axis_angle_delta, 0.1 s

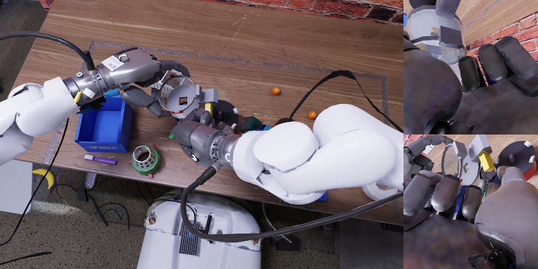R 422 16 262, 82 -7 -56, 8 -97 23, 25, tips -49 -146 230, -47 -176 230, -20 -138 138, 3 -141 131, 16 -149 122. L 488 120 244, 5 -48 -87, 96 -22 18, 87, tips -82 123 214, -85 225 213, -36 150 119, -14 155 117, 2 161 108. Camera 187 0 810, 36 6 -93, 17 -99 0

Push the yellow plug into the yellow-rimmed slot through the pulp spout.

right position: -0.5 -1.0 -0.2; rotation: 0.54 0.35 -0.76 6.1; gripper: 2.8; thumb: 0.0 -0.1 0.0; index: 0.0 0.1 0.0; ring: 0.0 0.0 0.0
left position: 1.1 -3.2 -0.8; rotation: 0.77 0.56 -0.31 3.6; gripper: 4.3; thumb: 0.0 0.0 0.0; index: 0.0 0.0 0.0
